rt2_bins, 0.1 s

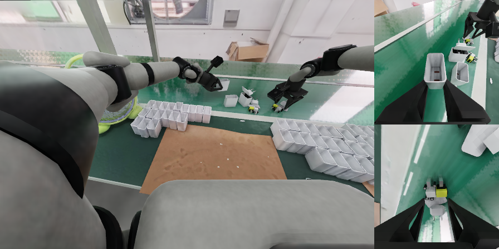R 540 -404 26, 5 -11 -99, 93 36 1, 52. L 629 -104 75, 26 -82 -51, -94 -34 6, 30. Base. Camera 61 60 375, 70 0 -71, 0 -100 0

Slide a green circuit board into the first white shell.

0 128 130 127 128 128 129 95 128 128 128 128 128 128 255 128 128 128
